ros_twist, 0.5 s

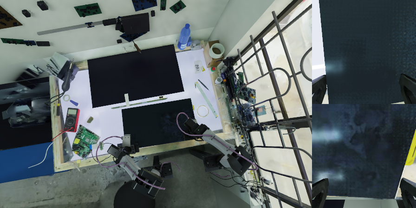R 204 -67 38, -7 3 -100, -2 -100 -2, 90. L 214 370 24, 37 -18 -91, -9 -98 16, 90. Camera 229 193 1252, 19 -4 -98, -17 -99 0

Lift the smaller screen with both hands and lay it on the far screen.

right_twist: {linear: {x: 0.012, y: 0.010, z: -0.028}, angular: {x: 0.09, y: -0.09, z: 0.00}}
right_gripper: {position: 0.089}
left_twist: {linear: {x: 0.008, y: 0.002, z: 0.012}, angular: {x: -0.07, y: -0.15, z: 0.14}}
left_gripper: {position: 0.090}
